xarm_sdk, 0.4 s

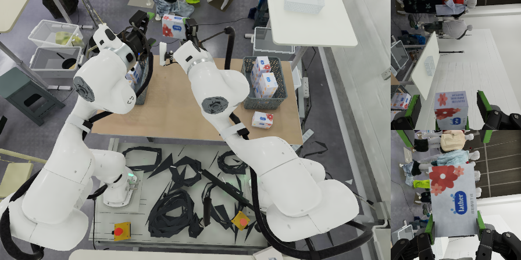R 391 32 567, 95 29 -11, 14 -9 99, 55. L 389 145 573, 91 -38 -17, 14 -10 98, 81. Camera -221 -24 1069, 42 2 -91, 4 -100 0
right.set_servo_cartesian([390.8, 31.9, 567.4, 96.2, -7.2, 106.2])
right.set_gripper_position(570)
left.set_servo_cartesian([389.5, 144.8, 573.4, 99.9, -2.2, 67.2])
left.set_gripper_position(843)

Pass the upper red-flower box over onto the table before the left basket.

right.set_servo_cartesian([392.5, 32.3, 565.2, 96.4, -7.3, 106.2])
right.set_gripper_position(157)
left.set_servo_cartesian([406.9, 99.1, 569.8, 99.5, -2.0, 67.4])
left.set_gripper_position(848)
